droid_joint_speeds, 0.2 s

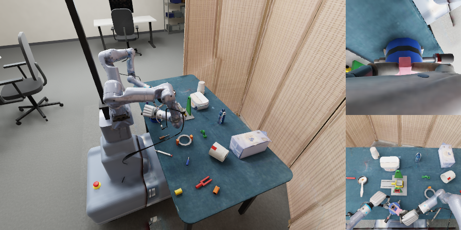R joints 76 -91 -23 -65 -138 85 -34, 202 -9 96, 24 41 -88, -82 57 4, 15, tips -6 111 103, -24 130 133, -28 82 82, -48 88 81, -64 89 70. L joints -37 -79 4 -110 71 57 22, 277 112 73, -26 -43 -87, 85 -53 1, 20, tips -17 108 103, -2 127 134, 8 89 66, 27 85 67, 45 85 61. Camera 66 -923 873, 24 73 -65, 95 -32 -1

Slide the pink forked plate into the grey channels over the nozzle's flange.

[0.04, -0.07, 0.04, 0.14, 0.03, 0.03, 0.10, 1.00, 0.000, 0.000, 0.000, 0.000, 0.000, 0.000, 0.000, 0.000, 0.000, 0.000, 0.000, 0.000, 0.000, 0.000, 0.000, 0.00, 0.00, 0.00, 0.00, 0.00, 0.00, 0.00, 1.00, 0.000, 0.000, 0.000, 0.000, 0.000, 0.000, 0.000, 0.000, 0.000, 0.000, 0.000, 0.000, 0.000, 0.000, 0.000]
